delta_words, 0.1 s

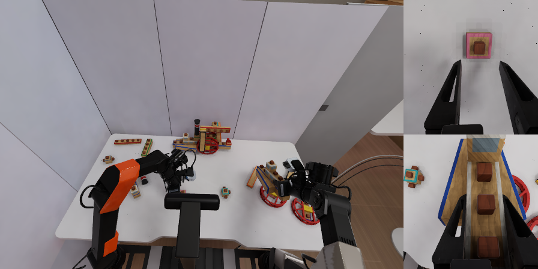R 326 592 328, -16 72 68, 97 1 23, 32. L -79 751 363, 26 97 1, 12 -2 -99, 38. Camera 808, 3 72 70, 100 -4 0

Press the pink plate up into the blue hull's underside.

R up 1 away 1 tipaway 0 close 31 L tipaway 0
